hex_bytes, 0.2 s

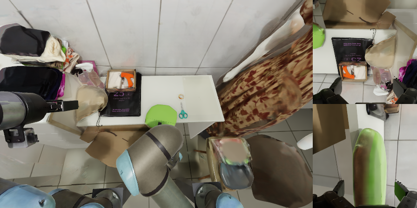R 48 828 238, 20 33 92, 7 -94 32, 87. L -303 407 192, -1 87 50, -100 2 -5, 88. Camera 850, 3 90 44, 100 -3 0

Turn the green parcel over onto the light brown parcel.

7FF8018777DF80380A00C800800800800800800000
